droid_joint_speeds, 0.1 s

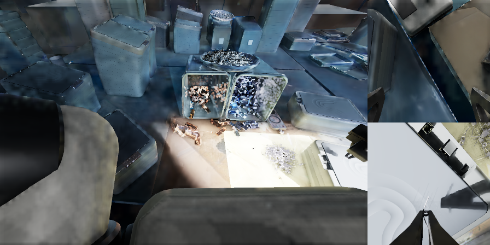R joints -67 97 -81 -91 -20 -39 -49, 294 -490 116, -1 1 -100, 89 45 0, 5. L joints -28 134 -46 -91 51 -89 -99, 194 480 302, -21 -31 -93, -82 58 0, 89. Torso joints 555. Base. Camera 64 61 531, 68 0 -73, -1 -100 -1

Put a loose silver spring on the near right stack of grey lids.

[0.07, -0.04, 0.00, 0.06, -0.07, 0.00, 0.12, 1.00, 0.00, 0.00, 0.00, 0.00, 0.00, 0.00, 0.00, 0.01, 0.000, 0.000, 0.000, 0.00]
